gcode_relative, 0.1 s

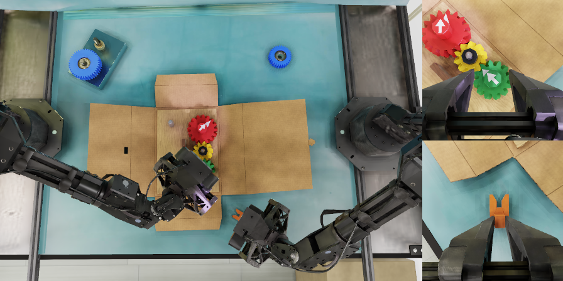R -228 -126 33, 26 40 -88, 85 -52 2, 11. L -100 -8 93, 47 -44 -76, -69 -72 -1, 41. Camera -160 -29 823, 18 0 -98, 0 -100 0

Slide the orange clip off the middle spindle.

T1 G91 G1 X0.0 Y-0.3 Z-2.2 A0.1 B0.1 C-0.1 S0.0
T2 G91 G1 X0.0 Y0.0 Z0.0 A0.0 B0.0 C0.0 S41.5
